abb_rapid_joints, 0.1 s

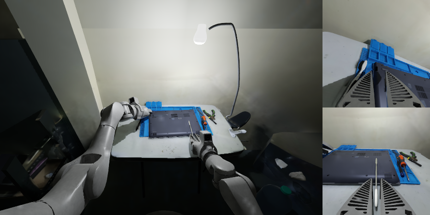R joints -70 -5 -7 -119 5 -33 -6, 585 -173 26, 90 6 -43, 7 -100 0, 20. L joints 20 0 -1 -71 -35 52 12, 784 114 42, 74 -27 -62, 6 -89 45, 33. Base. Camera 50 25 624, 81 0 -59, 0 -100 0
T_ROB_R: MoveAbsJ [-69.9,-5.2,-7.4,-118.6,4.7,-33.2,-5.8], vmax, fine, tool0;
T_ROB_R: g_MoveTo 20.4;
T_ROB_L: MoveAbsJ [20.1,-0.4,-1.1,-71.0,-34.7,52.0,12.1], vmax, fine, tool0;
T_ROB_L: g_MoveTo 33.2;
Set_base [0.0,0.0,0.0];

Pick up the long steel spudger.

T_ROB_R: MoveAbsJ [-69.9,-5.2,-7.4,-118.2,4.7,-32.8,-5.8], vmax, fine, tool0;
T_ROB_R: g_MoveTo 22.0;
T_ROB_L: g_MoveTo 33.7;
Set_base [-0.2,0.0,0.0];
